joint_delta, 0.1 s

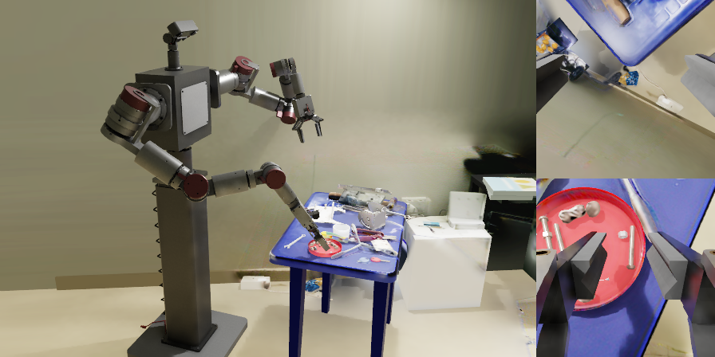R joints 148 -86 -116 -47 25 63 5, 577 -101 47, 50 27 -82, 47 -88 0, 33. L joints 34 49 -67 -124 -69 130 -28, 369 462 265, 28 0 -96, -64 -75 -19, 82. Camera 940 -1676 883, -32 88 -34, 94 34 0

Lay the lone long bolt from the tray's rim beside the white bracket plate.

R506489497523491486511485
